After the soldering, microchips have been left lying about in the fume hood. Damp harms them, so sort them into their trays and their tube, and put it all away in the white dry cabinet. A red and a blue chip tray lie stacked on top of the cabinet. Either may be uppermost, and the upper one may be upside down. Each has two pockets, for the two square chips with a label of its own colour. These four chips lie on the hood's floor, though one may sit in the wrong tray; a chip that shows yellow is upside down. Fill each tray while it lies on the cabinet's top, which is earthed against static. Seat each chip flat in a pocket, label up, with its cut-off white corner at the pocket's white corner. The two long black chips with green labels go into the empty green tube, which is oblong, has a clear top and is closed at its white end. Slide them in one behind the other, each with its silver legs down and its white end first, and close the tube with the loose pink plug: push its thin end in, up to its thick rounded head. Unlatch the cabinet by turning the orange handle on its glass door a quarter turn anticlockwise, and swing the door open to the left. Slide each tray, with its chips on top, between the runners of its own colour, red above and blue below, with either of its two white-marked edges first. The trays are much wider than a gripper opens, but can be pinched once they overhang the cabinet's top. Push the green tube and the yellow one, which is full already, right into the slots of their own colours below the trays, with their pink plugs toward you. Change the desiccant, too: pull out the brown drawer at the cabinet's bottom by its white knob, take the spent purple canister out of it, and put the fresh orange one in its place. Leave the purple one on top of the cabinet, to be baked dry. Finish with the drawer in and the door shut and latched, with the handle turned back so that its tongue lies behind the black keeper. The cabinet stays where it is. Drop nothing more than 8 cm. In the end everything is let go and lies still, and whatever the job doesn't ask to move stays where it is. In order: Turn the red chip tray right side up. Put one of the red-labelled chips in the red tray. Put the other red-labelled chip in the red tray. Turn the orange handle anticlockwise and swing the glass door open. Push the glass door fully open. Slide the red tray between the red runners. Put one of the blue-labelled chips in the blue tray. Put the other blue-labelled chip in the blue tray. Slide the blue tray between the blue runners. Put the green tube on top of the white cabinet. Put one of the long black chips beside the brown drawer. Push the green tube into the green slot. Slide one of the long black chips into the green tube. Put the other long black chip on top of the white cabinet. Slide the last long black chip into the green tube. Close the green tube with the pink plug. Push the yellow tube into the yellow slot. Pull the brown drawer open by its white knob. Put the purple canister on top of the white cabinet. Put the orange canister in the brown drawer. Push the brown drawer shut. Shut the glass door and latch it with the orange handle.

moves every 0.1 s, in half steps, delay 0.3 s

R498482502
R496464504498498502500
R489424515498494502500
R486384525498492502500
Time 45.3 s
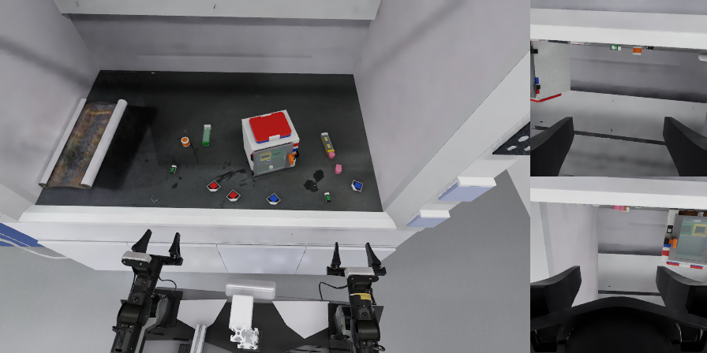C559 R568709317503507600400505502086 L425710326513508599401506513086

R481360539498490502500
R479354550496490502500
R476362564496490502500
R475368572496490502500
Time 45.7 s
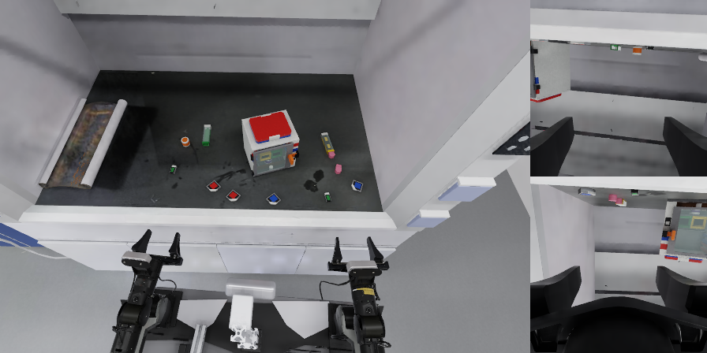C559 R566695320499510600400505498086 L425710326513508599401506513086

R470376584496490502500
R468380590496492502500
R463390599498492502494
R461396603498492502494
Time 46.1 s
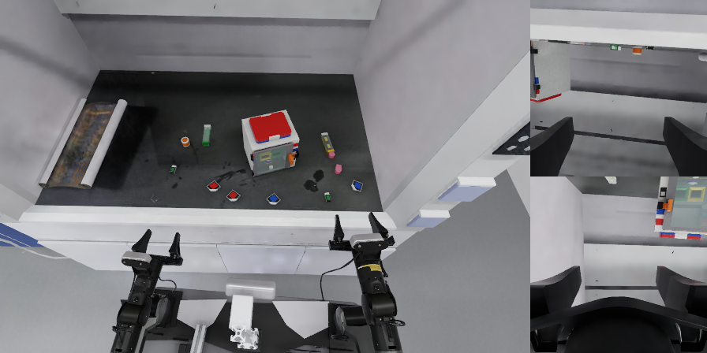C559 R561675331493513599400504492086 L425710326513508599401506513086

R462414595500494502500
R467428582500496502500
R469440574500496502500
R481446547
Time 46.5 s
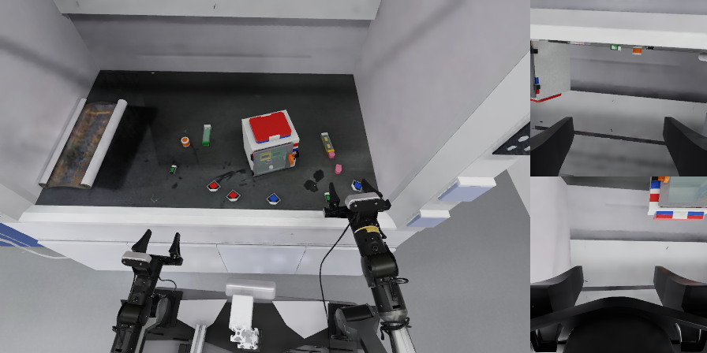C559 R555661349488518598401503487081 L425710326513508599401506513086

R479448546506496502500
R473448552504496502500
R466444562504496502500
R475448544506496502500
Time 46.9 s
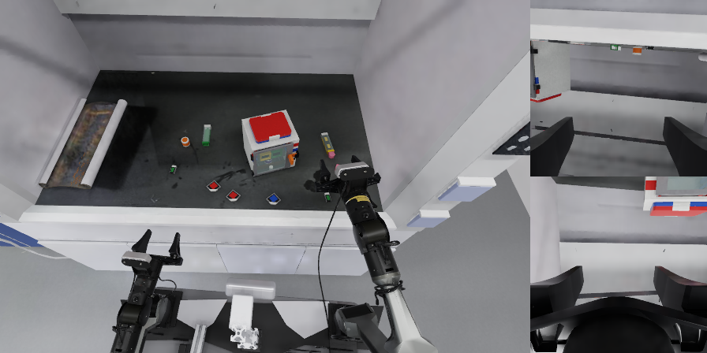C559 R550657360486522597401503485081 L425710326513508599401506513086

R475450544506498504500
R471450548508498501500
R464448557508496503500
R476450538508498503500
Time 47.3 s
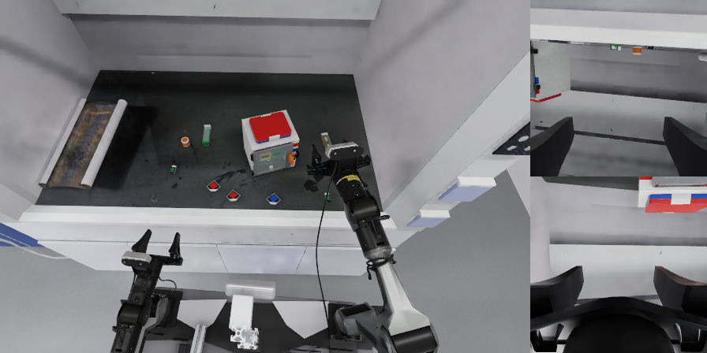C559 R545655371483524596402502482081 L425710326513508599401506513086

R476452538508498501500
R471450540508496503500
R461448551510496503500
R474448532510498503500
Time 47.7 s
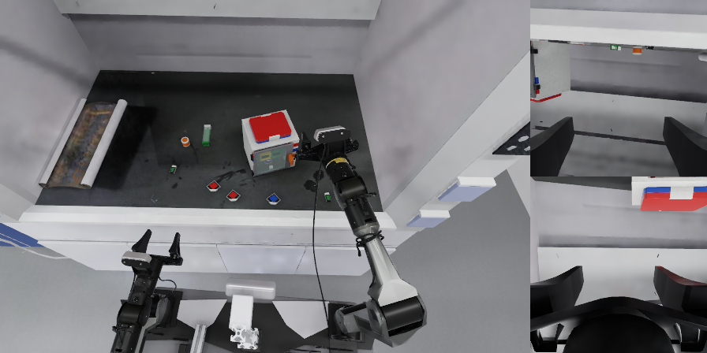C559 R538656383481527595402502480081 L425710326513508599401506513086

R472450528510498503500
R470450532510498503500
R463448541512496505500
R476444524512498505500
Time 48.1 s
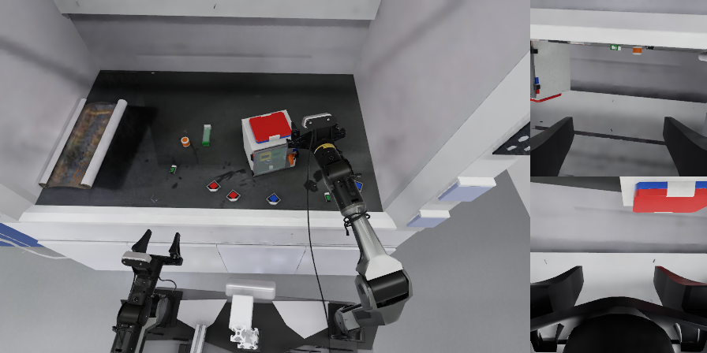C559 R531658393479529593403502478081 L425710326513508599401506513086

R473446522512498505500
R467446522512498505500
R462446531514498505500
R475440516514498505500
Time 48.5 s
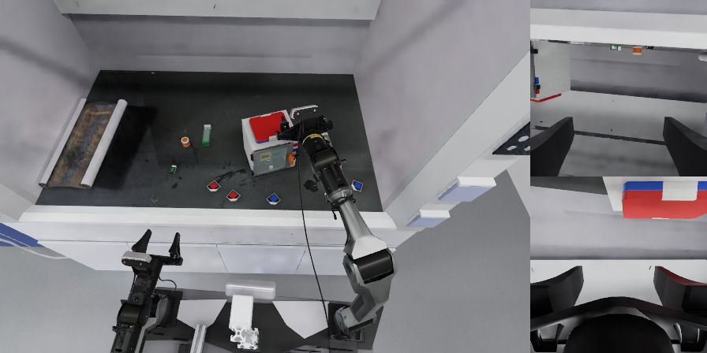C559 R524663403477531592403502476081 L425710326513508599401506513086

R477440514514498505500
R473440516514498505500
R463442521516498505500
R474434508517498507500
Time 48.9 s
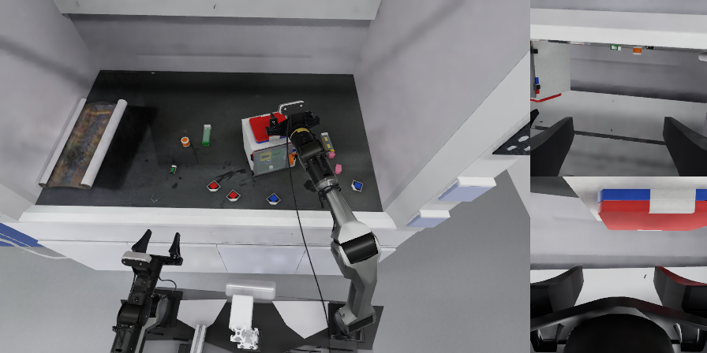C559 R517670412476533591404501474081 L425710326513508599401506513086

R478432501517500507500
R482424499517500507500
R484418499518500507500
R488414495518500507500
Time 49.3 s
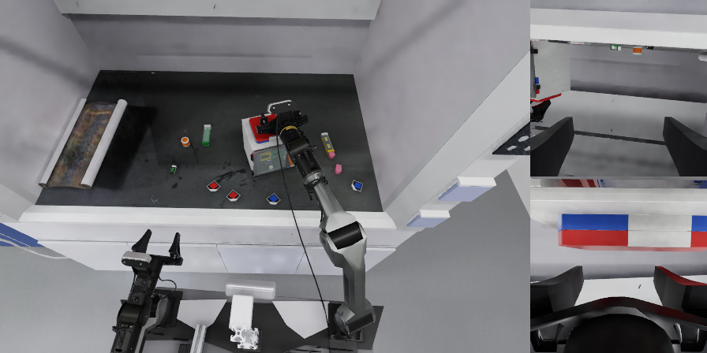C559 R509678419474535590404501472081 L425710326513508599401506513086

R493412490517500507500
R497414486516500505500
R501418484514500503500
R503420482512500503500
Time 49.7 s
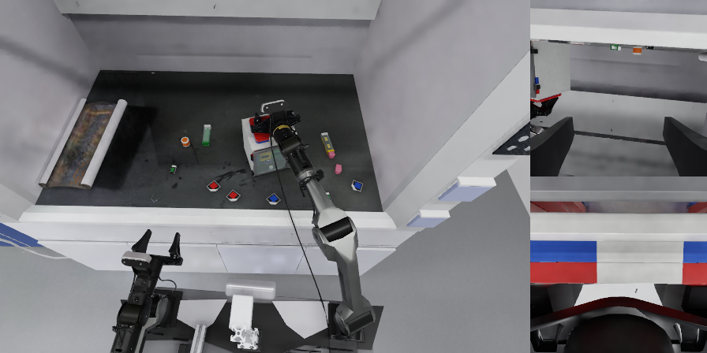C559 R504680423473534590404500471080 L425710326513508599401506513086

R503424482512500503500
R503428480510500503500
R501432480510500503500
R501434482510500503500
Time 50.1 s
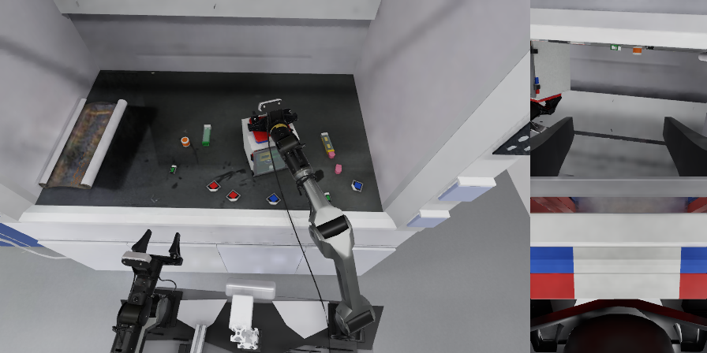C559 R502680425472532591404500471080 L425710326513508599401506513086

R505432480510500503500
R506432478508502501500
R508432477508502501500
R510432477508502501500
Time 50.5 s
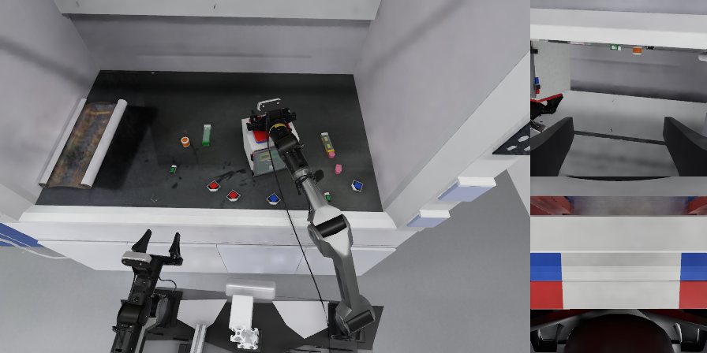C559 R502680426472531591405500470080 L425710326513508599401506513086

R512432475508502501500
R512432475508502501500
R512436477508502501500
R511438479508500501500
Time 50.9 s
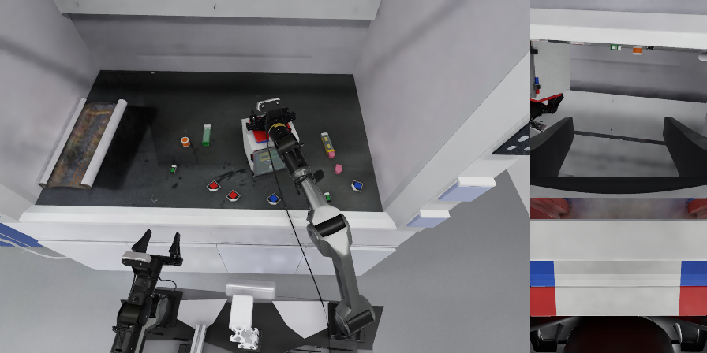C559 R501680426472531591404500470080 L425710326513508599401506513086

R507444485510500503500
R506452494510500503500
R504468498508500503500
R502484502
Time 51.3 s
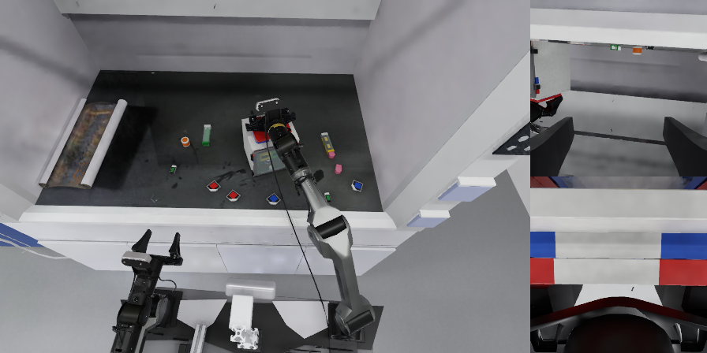C559 R501677423472532591404501471080 L425710326513508599401506513086

R502488502
R500490502
R502496502
hold
